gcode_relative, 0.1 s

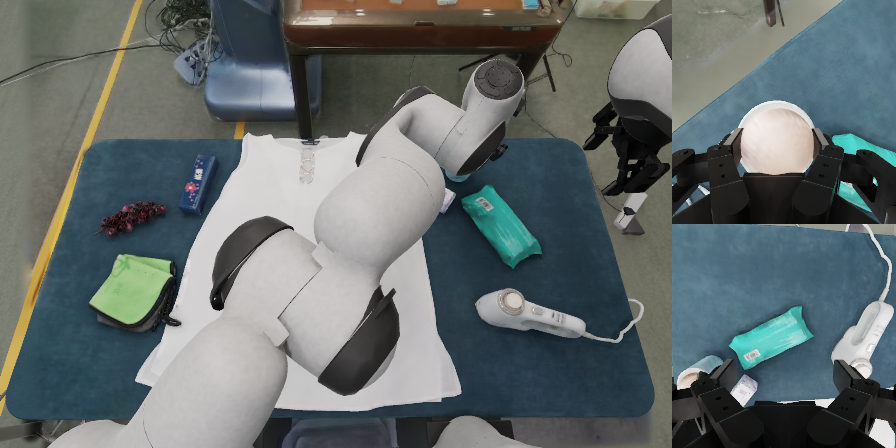R 466 -444 306, -5 -1 -100, -100 -2 5, 85. L 643 -319 120, 28 -24 -93, -66 -75 0, 57. Camera 151 3 837, 39 0 -92, -2 -100 -1

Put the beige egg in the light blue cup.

T2 G91 G1 X0.0 Y0.0 Z0.0 A0.0 B0.0 C0.0 S16.9
